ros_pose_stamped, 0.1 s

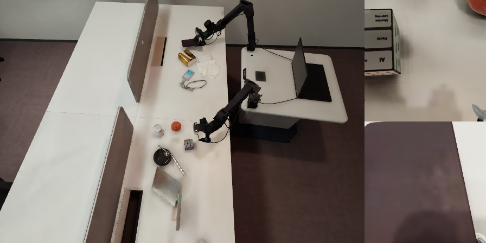R 501 -262 62, 76 20 -61, 24 -97 -2, 86. L 381 642 89, 55 8 -83, 21 -98 4, 87. Camera 421 1155 1258, 6 -45 -89, -99 -14 0
right_pose: {position: {x: 0.5005, y: -0.2622, z: 0.0619}, orientation: {x: -0.892, y: -0.106, z: -0.436, w: 0.062}}
right_gripper: {position: 0.0865}
left_pose: {position: {x: 0.3809, y: 0.6418, z: 0.0887}, orientation: {x: -0.950, y: -0.106, z: -0.292, w: 0.010}}
left_gripper: {position: 0.0871}

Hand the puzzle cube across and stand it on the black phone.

right_pose: {position: {x: 0.5143, y: -0.2716, z: 0.0513}, orientation: {x: -0.887, y: -0.104, z: -0.447, w: 0.054}}
right_gripper: {position: 0.0459}
left_pose: {position: {x: 0.3854, y: 0.6653, z: 0.0856}, orientation: {x: -0.945, y: -0.149, z: -0.289, w: 0.031}}
left_gripper: {position: 0.0878}
